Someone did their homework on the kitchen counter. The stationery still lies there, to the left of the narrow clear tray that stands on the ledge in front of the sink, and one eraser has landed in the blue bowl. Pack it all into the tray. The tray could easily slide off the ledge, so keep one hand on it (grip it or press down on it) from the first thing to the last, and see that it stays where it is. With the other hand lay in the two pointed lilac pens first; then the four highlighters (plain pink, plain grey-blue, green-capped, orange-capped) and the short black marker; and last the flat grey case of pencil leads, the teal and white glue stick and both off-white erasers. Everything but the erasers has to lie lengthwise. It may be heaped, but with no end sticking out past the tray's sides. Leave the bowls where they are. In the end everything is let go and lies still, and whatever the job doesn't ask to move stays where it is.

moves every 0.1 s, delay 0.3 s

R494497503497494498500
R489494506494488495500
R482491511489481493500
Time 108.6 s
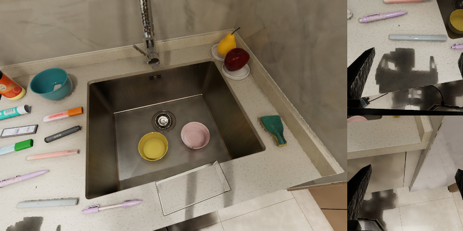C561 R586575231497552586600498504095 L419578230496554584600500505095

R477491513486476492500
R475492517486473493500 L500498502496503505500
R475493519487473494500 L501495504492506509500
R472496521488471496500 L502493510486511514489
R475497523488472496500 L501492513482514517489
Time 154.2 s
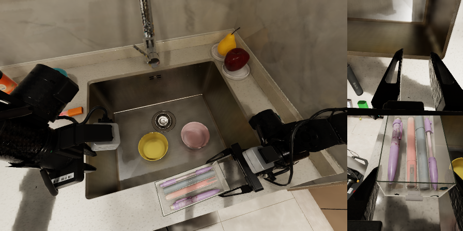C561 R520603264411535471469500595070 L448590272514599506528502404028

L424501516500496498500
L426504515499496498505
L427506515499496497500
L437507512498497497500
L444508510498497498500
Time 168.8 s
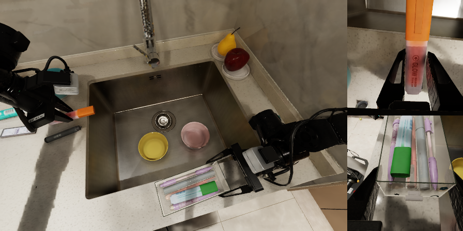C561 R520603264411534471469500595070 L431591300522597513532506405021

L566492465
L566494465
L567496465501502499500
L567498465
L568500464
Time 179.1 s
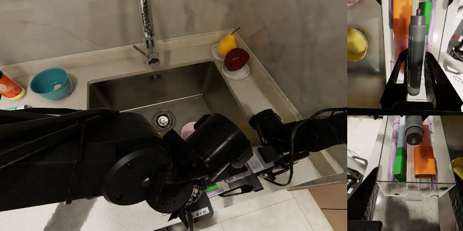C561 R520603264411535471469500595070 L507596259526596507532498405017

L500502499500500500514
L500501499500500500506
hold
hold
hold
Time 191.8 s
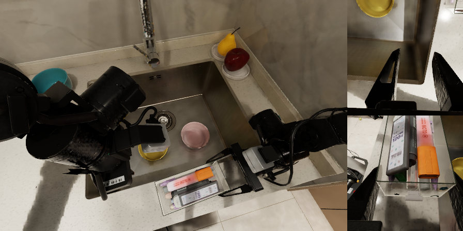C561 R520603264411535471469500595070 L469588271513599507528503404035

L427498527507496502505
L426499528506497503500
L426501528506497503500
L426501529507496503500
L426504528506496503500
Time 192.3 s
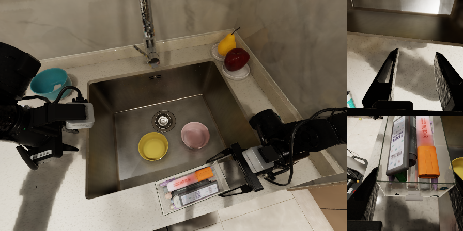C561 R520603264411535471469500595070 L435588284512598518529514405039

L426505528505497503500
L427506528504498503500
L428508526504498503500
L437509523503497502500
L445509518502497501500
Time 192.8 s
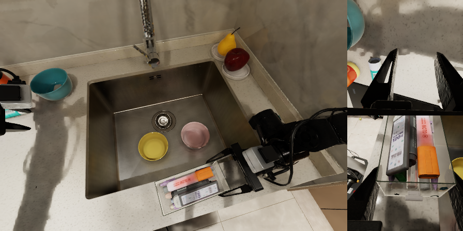C561 R520603264411535471469500595070 L402588298508595529529526408040

L460508514
L469507510
L484506506
L493505503
L499503501
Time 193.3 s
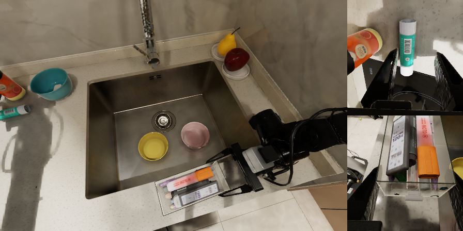C561 R520603264411535471469500595070 L377589307505594535530532410040

hold
hold
hold
hold
hold
hold
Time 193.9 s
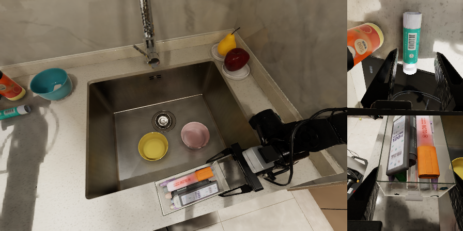C561 R520603264411535471469500595070 L374590308505594534530531410040

L493509502
L486518504
L481530506
L481537507
L487536506
L492531505
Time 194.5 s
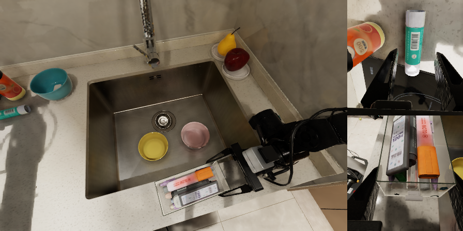C561 R520603264411535471469500595070 L372593310505594535530532410040

L496520503
L499511503
L500504502500499500494
L500501501500499501494
L499500501500500501487
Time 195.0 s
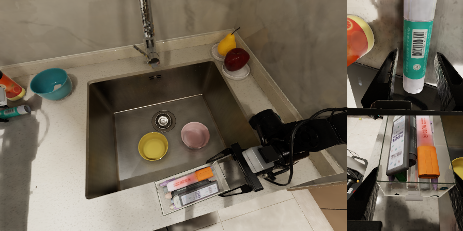C561 R520603264411535471469500595070 L366606312506594534530531410040

L500500501500500501487
L500500500500500500487
L500500500500500500487
L500500500500500500494
L500500500500500500494
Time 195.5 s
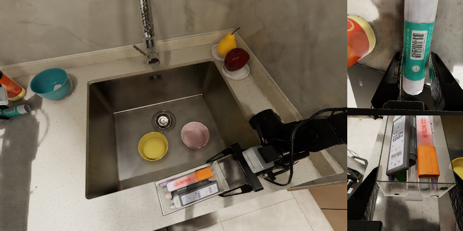C561 R520603264411535471469500595070 L366606312505594534531531410027

L502488496500500500494
L503476493500500500504
L503468490
L502462492
L500473496
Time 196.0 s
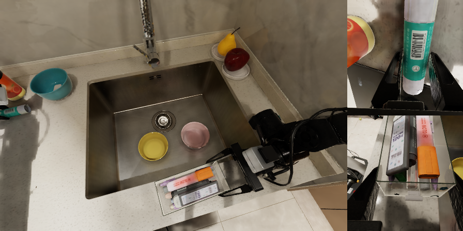C561 R520603264411535471469500595070 L367605312506594533531530410027

L500485500
L500494501
L499498500
L499498500
L499498500
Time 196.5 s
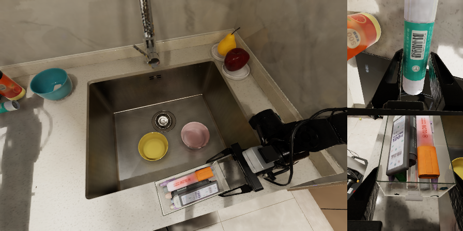C561 R520603264411535471469500595070 L368596309505594533531530410027

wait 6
L516496495
L531492491498500500500
L554483484497500499500
L569477483498501499500
L577476479498502499500
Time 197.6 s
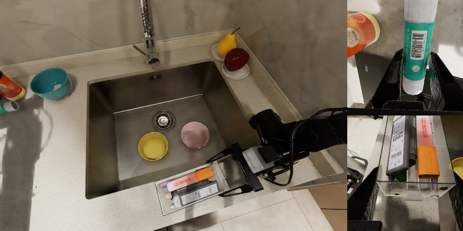C561 R520603264411535471469500595070 L370596307505594533532529410027

L578477478499503499500
L578482477499502499500
L577487477498502499500
L578490477498503498500
L578492476498503498500
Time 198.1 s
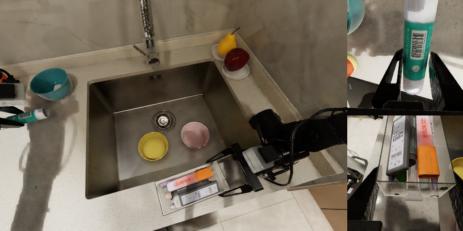C561 R520603264411535471469500595070 L401590297507596526533523408027

L578494475497503498500
L578495475497503497500
L577497475497503497500
L577498474496504498500
L578500474495504498500
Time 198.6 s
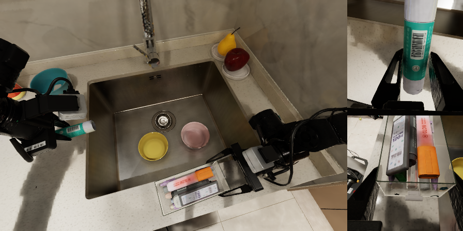C561 R520603264411535471469500595070 L437587287508597522534518408027

L579501475495504498500
L578502475495504499500
L578503474495504500500
L577508474495503500500
L575512475496503500500
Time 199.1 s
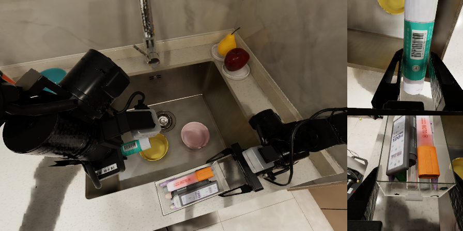C561 R520603264411535471469500595070 L472584275512598516535511407027

L555526481497503501500
L537537486498503501500
L515537492499502502500
L504531496
L499517499
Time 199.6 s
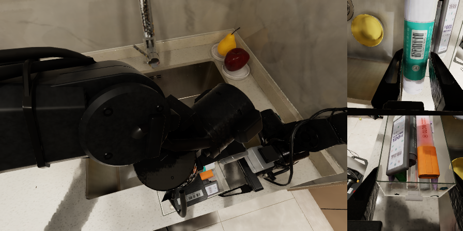C561 R520603264411535471469500595070 L503588265515598511533505406027

L500507499
L501502499499500501514
L501501499500500501506
hold
hold
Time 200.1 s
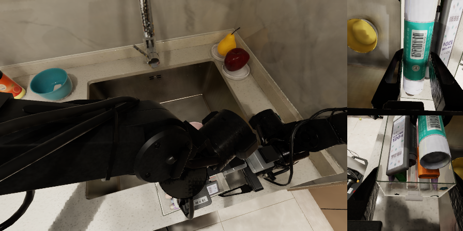C561 R520603264411535471469500595070 L505597264514599510532505405029

hold
hold
hold
hold
hold
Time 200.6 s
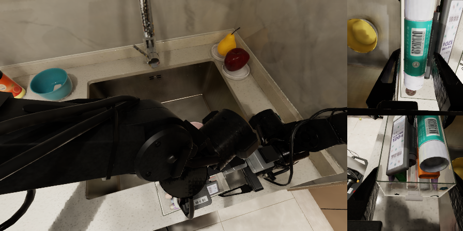C561 R520603264411535471469500595070 L505597264513599510532505405034

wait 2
L497486499
L495471499
L477466500500488498500
L459468502501476497500
L441479502501471498500
L435488503502470498500
L433493503502470498500
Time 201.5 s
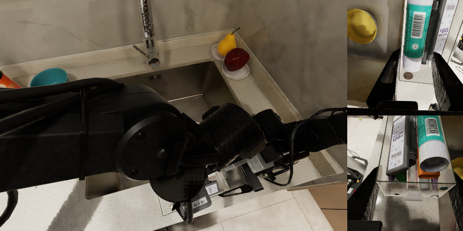C561 R520603264411535471469500595070 L500590263511599510542504409034

L433495502501470498500
L434495502501470498500
L434496502501469498500
L435497501502469498500
L434497501502469498500
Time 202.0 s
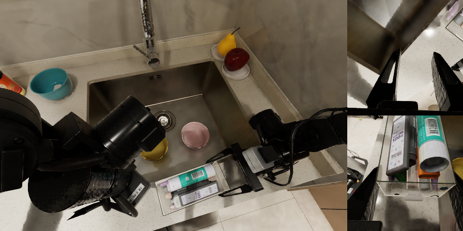C561 R520603264411535471469500595070 L471588264505599515581504441034

L435497500502469498504
L435498500502468499500
L435499500502468499500
L435499500501468500500
L434499499501468500500
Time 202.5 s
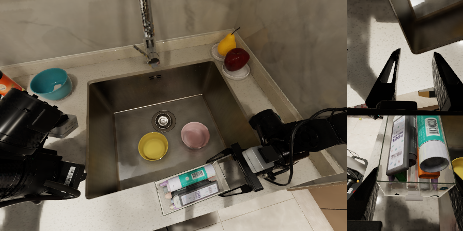C561 R520603264411535471469500595070 L441589264500599516599502489035

L435500499501468500500
L434502499500468501505
L435503499500469501505
L437504499499469500500
L438504498499470499500
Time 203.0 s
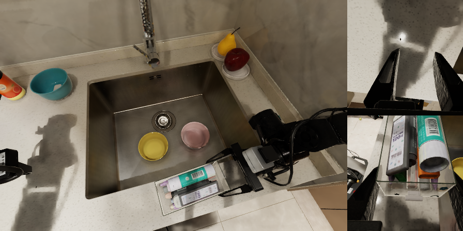C561 R520603264411535471469500595070 L411589265493599515591500541038

L446505499499475499500
L453505499499479500500
L466505499499488499500
L473504500499496499500
L485503499
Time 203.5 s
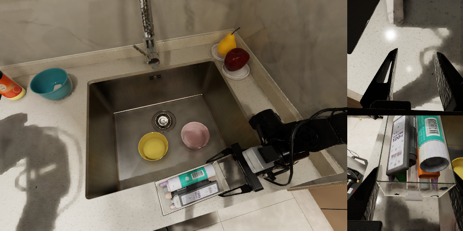C561 R520603264411535471469500595070 L383590265487599511562499578041

L494501500
hold
hold
hold
hold
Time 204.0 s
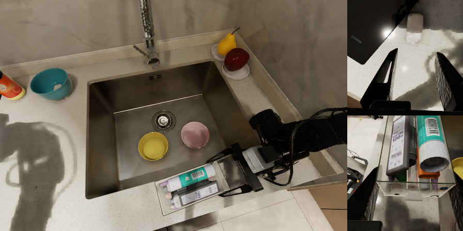C561 R520603264411535471469500595070 L374591264487599508556500583041

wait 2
L496516501501501500500
L493532503501502500500
L496543500499502499500
L499545497497502499500
L501532496
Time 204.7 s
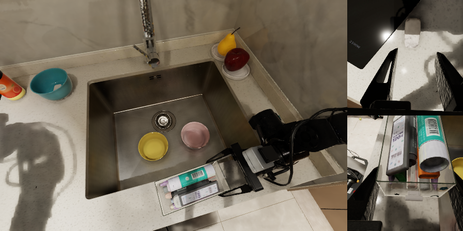C561 R520603264411535471469500595070 L373593266486598511557499582041

L502520496
L501510498
L501504499
L501504499500500499494
L501504499500500499494
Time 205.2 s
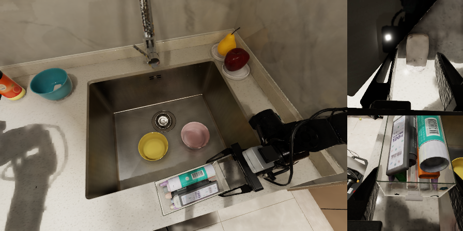C561 R520603264411535471469500595070 L372607266487599510559500580041

L501504498499499500487
L501503498499499500487
L501501499500500500487
L500500499500500500487
L500500499500500500487
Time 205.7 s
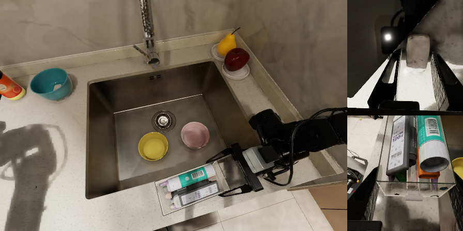C561 R520603264411535471469500595070 L372608266487599510559499581029

L500501499500500500494
L500501500500500500494
L500488500500500500494
L500475499500500500504
L500466501
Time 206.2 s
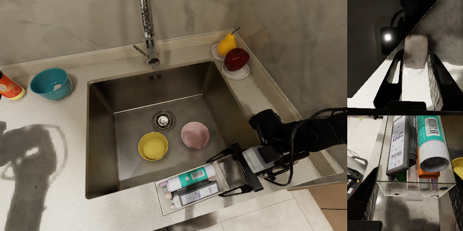C561 R520603264411535471469500595070 L372608266487599510559499581025

L497461506
L498473506
L498486505
L500495503
L499497502
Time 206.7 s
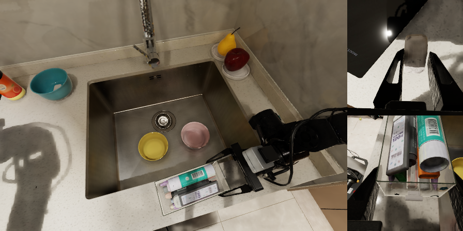C561 R520603264411535471469500595070 L373598265488599508559500581025

L499497502
L499498502
hold
hold
hold
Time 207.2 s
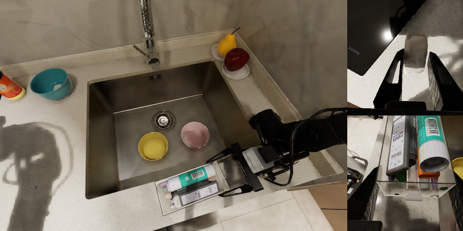C561 R520603264411535471469500595070 L372596265488599509559500581025

L513496499500506499500
L525492498499513499500
L543486496500521498500
L555482496500527498500
L562481495500529498500
L563482495501530498500
L564486495501531498500
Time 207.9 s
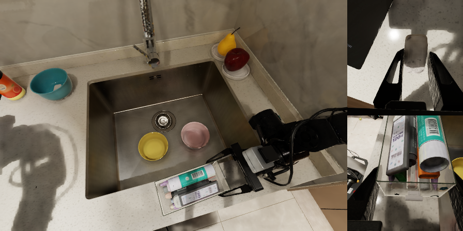C561 R520603264411535471469500595070 L382593265492599511574499567025

L564489494501531498500
L565493494501532497500
L565495493500532497500
L565497493500531497500
L566498493500531496500
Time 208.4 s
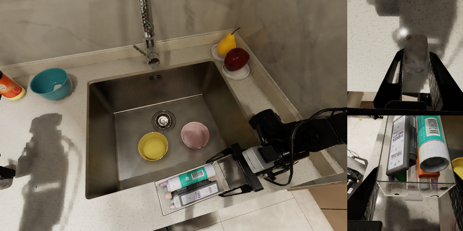C561 R520603264411535471469500595070 L412588263501599512598496522025

L566499492499532496500
L565499492498532497500
L565500494498532497500
L565501494498532497500
L565502494499531498500
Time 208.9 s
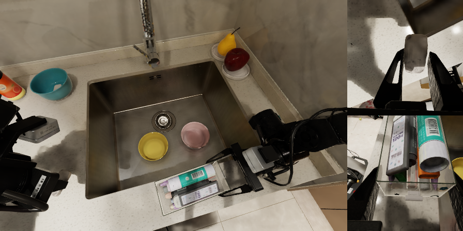C561 R520603264411535471469500595070 L442586260511599510595492470025

L565503493499531499500
L565504492498532499500
L565505492498532499500
L562509493498529499500
L559513492499528500500
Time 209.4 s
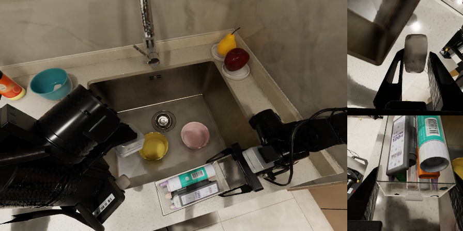C561 R520603264411535471469500595070 L472584258519598501567488426025

L545524492499516501500
L533533491499506501500
L515533492
L505528494
L499517496
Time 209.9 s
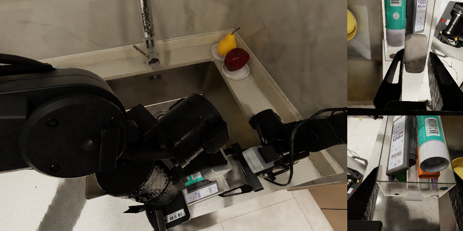C561 R520603264411535471469500595070 L498588255522597493532486406025

L498507499
L499502499500500501514
L499501499500500501506
hold
hold
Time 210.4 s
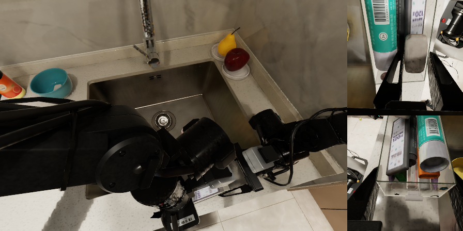C561 R520603264411535471469500595070 L500596253520598492531486406027

hold
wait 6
L497486504500499500500
L493471507500498500500
L476467525504488498500
L459471540507479497500
